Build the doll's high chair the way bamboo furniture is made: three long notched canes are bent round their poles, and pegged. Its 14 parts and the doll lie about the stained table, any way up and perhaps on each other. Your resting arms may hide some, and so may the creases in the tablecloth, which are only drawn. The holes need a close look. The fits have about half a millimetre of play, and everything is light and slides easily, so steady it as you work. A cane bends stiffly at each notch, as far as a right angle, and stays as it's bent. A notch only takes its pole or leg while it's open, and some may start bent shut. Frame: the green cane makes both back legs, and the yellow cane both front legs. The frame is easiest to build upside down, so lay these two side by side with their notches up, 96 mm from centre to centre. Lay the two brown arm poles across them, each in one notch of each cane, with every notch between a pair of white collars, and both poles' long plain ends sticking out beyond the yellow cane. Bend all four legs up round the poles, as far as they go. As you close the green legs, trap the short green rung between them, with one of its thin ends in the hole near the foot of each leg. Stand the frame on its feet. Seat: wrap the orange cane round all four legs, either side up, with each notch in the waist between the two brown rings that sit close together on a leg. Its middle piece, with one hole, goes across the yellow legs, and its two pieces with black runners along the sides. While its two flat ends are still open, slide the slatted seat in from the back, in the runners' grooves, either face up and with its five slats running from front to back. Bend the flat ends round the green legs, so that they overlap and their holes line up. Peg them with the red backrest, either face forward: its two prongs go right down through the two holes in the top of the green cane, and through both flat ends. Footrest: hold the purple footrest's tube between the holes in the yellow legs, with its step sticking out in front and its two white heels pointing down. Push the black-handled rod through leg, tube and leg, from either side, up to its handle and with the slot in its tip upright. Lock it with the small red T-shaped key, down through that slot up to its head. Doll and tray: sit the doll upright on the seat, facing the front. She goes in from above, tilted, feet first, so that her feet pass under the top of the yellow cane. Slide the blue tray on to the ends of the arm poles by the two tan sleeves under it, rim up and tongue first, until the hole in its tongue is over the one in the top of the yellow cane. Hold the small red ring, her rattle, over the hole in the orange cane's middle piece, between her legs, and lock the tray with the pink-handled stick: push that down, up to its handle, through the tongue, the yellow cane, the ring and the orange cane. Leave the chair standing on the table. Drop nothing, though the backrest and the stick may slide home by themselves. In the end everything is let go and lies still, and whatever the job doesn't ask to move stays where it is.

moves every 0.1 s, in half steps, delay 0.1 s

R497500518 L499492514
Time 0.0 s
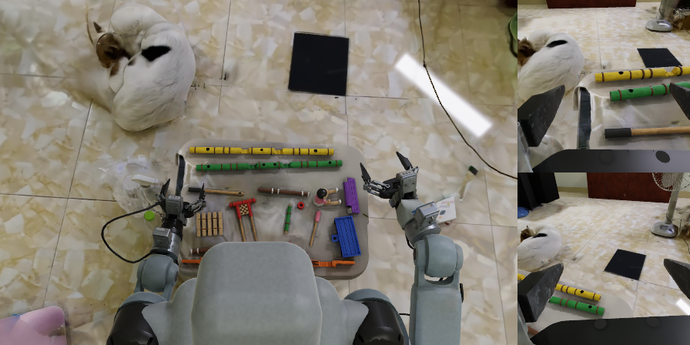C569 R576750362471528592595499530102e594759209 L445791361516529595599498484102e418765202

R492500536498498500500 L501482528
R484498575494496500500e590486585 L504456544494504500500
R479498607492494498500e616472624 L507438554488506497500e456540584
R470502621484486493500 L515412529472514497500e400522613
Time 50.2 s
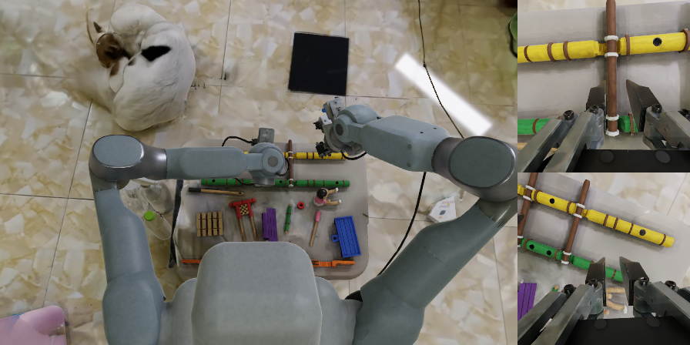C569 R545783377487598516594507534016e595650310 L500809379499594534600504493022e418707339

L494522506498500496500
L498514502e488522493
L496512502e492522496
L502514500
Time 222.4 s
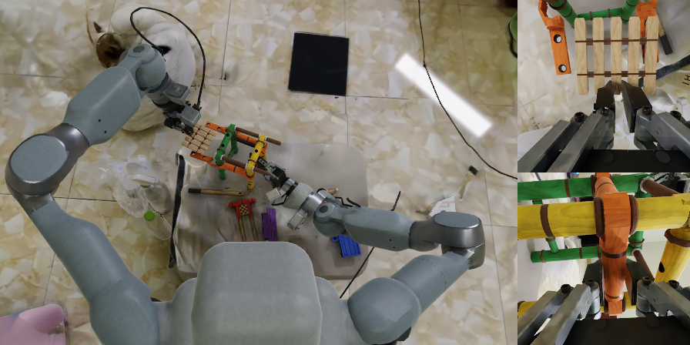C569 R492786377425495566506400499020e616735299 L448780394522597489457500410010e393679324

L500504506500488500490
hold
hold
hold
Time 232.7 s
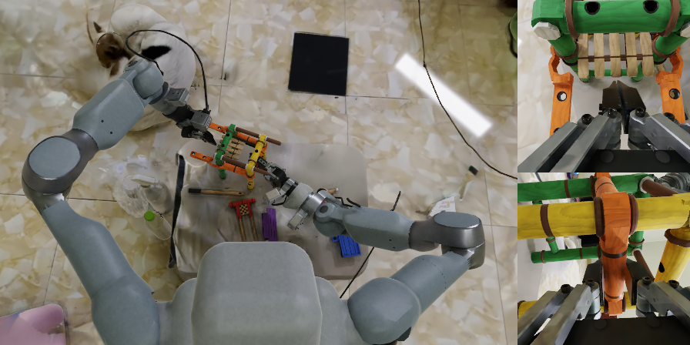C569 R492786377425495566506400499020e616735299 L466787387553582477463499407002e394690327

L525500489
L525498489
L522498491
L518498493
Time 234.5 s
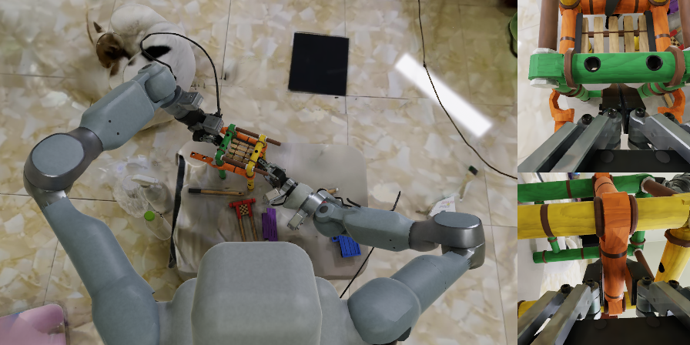C569 R492787377425496566506400500020e616735299 L473786384553582477462499408002e396688328

L477490511
R500496502500500498490 L484492509
R498496502 L484492507
R498496502 L488494507
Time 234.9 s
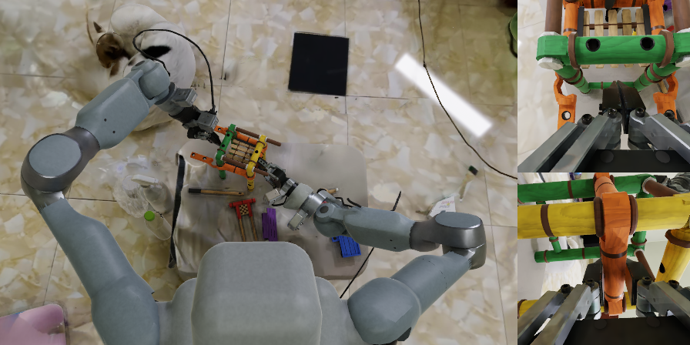C569 R492787377425497566505400501020e616735299 L470784385553582477462499408002e395687327

R500496502 L488494507
R500496502 L488494505e504486500
R498496502 L488494507e504486500
R498496502 L490498505
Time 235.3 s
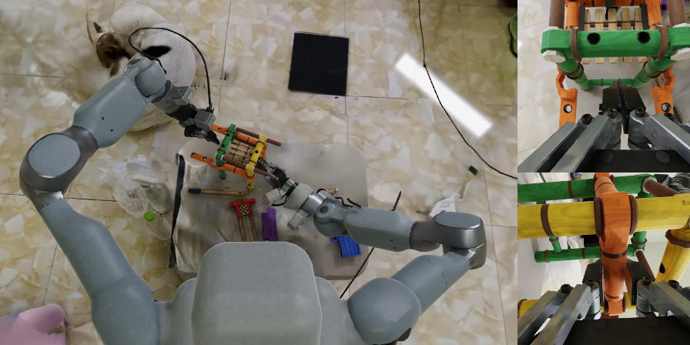C569 R492787377425497566505400501020e616735299 L468783386553582477462499407002e395686327

R498496502 L496500502
R498496502
R498496502
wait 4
L482498493502502506500
L467496484501504510500
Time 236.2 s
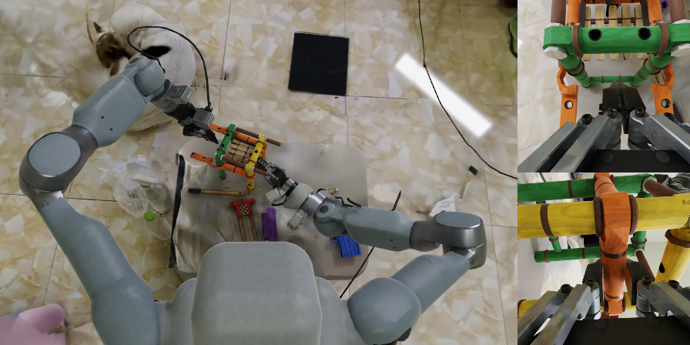C569 R492786377425497566504400500020e616735299 L467783386551583477462498408002e394684326

L451492476501508512500
L439492469503510514500
L438488467503510514500
L459490474501508510500
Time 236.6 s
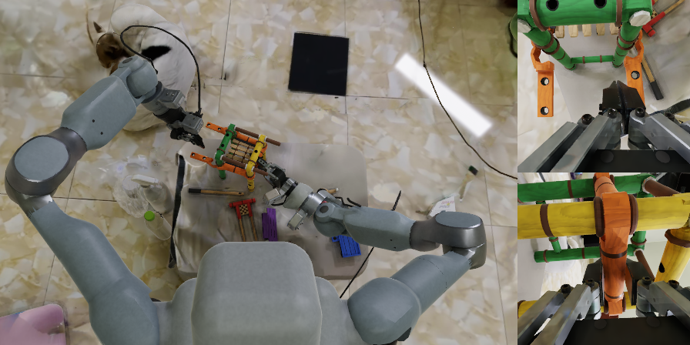C569 R492786377425497566504400500020e616735299 L454781381542588476457496410002e391680323

L469506478503510512500
L467518476503512514500
L471518477501510512500
L477516481501508510500e508476498
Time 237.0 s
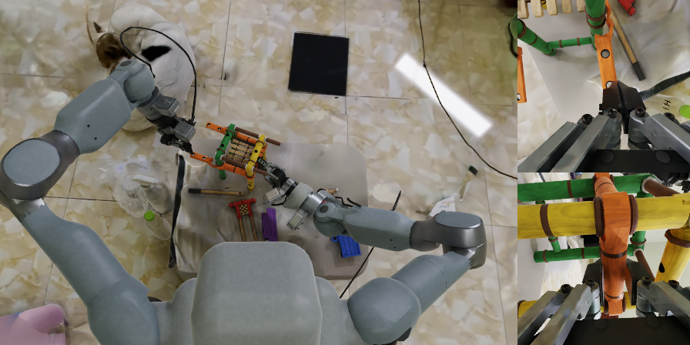C569 R492786377425497566504400500020e616735299 L448783377532592475451493413002e390677320

L493516488502504506500e512480501
L502516492
L504516492
L504518492
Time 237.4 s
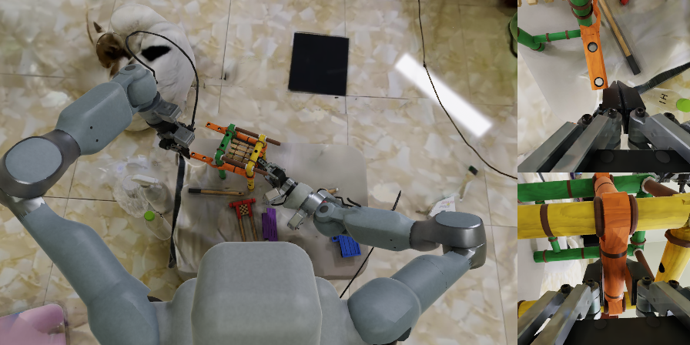C569 R492786377425497566504400500020e616735299 L447786376529593476450493414002e391675321

L504518492
L504518492
L506516494
L504510494e510494504
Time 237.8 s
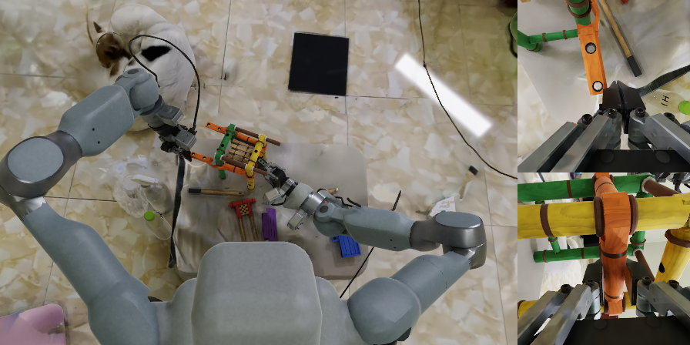C569 R492786377425497566504400500020e616735299 L448789375529593476450493414002e391676321

L502506496e508492504
hold
hold
hold
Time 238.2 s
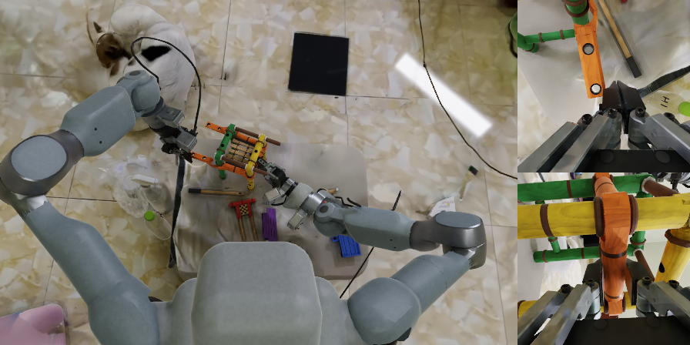C569 R492786377425497566504400500020e616735299 L448790374529593475450493414002e393675322

L509500516
L514500533
L520500539
L522502539
L526502535
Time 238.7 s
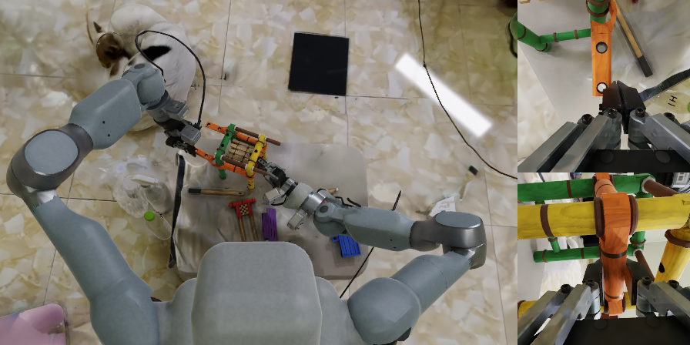C569 R492786377425497566504400500020e616735299 L451789381529593475450493414002e398677326

L528502533
L533500530
L535500526
L537500520
